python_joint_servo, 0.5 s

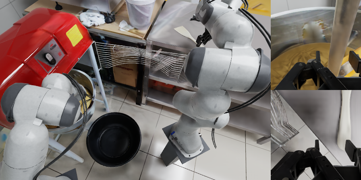R joints -57 -25 13 -135 16 117 123, 361 -672 956, 21 1 -98, 7 -100 1, 50. L joints -65 37 41 -134 128 140 -2, 585 276 664, 88 29 -37, 31 -95 0, 55. Camera -186 27 1598, 51 -23 -83, -41 -91 0
right.servo_j([-0.992, -0.444, 0.223, -2.363, 0.288, 2.048, 2.144])
right.gripper.move(0.050)
left.servo_j([-1.137, 0.639, 0.707, -2.331, 2.227, 2.447, -0.041])
left.gripper.move(0.055)

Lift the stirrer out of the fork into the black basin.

right.servo_j([-1.009, -0.347, 0.218, -2.284, 0.264, 2.046, 2.140])
right.gripper.move(0.051)
left.gripper.move(0.054)
